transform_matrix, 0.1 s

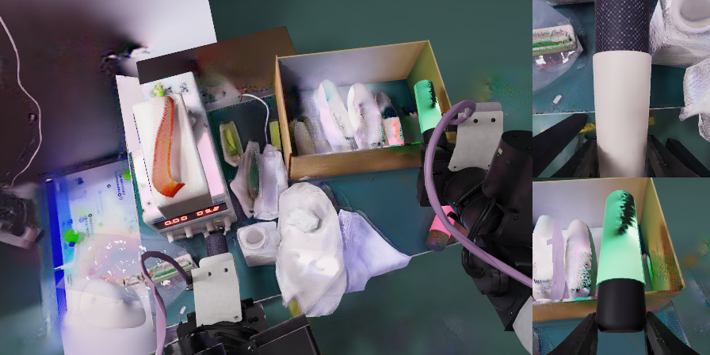R 395 -217 165, 80 8 -59, 10 -100 1, 30. L 158 69 108, 40 13 -91, 29 -96 -1, 30. Camera 149 -4 660, 36 6 -93, 7 -100 -3
right matrix: 0.591 0.099 0.801 0.395 0.064 -0.995 0.076 -0.217 0.804 0.006 -0.594 0.165; gripper: 0.030
left matrix: 0.871 0.291 0.396 0.158 0.262 -0.957 0.129 0.069 0.416 -0.009 -0.909 0.108; gripper: 0.030

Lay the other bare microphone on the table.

right matrix: 0.599 -0.170 0.782 0.362 -0.104 -0.986 -0.134 -0.220 0.794 -0.001 -0.608 0.152; gripper: 0.000
left gripper: 0.000
